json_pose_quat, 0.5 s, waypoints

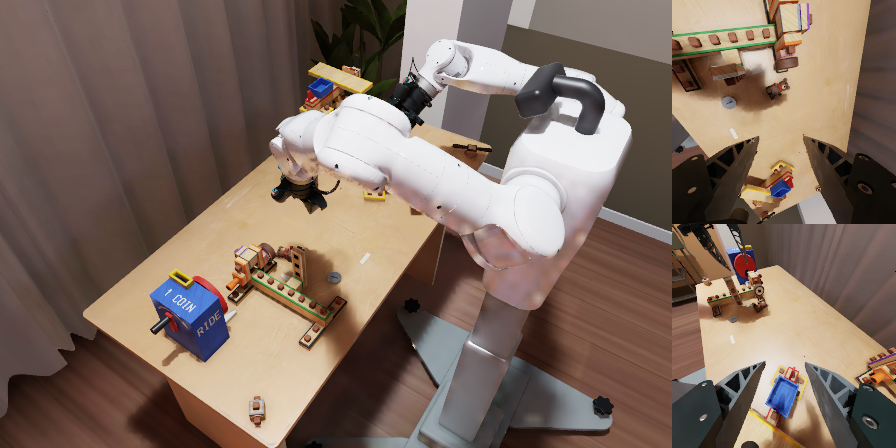R 460 -221 217, 36 61 -70, 86 -50 0, 49. L 483 122 210, 21 -26 -94, 95 -18 27, 53. Camera -79 816 1036, 39 -58 -71, -83 -56 0
{"right": {"position": [0.460, -0.221, 0.217], "rotation": [0.192, -0.799, -0.461, -0.334], "gripper": 0.049}, "left": {"position": [0.483, 0.122, 0.210], "rotation": [0.170, 0.769, 0.616, 0.003], "gripper": 0.053}}

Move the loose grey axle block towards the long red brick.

{"right": {"gripper": 0.050}, "left": {"position": [0.416, 0.295, 0.143], "rotation": [-0.011, 0.637, 0.769, 0.055], "gripper": 0.050}}
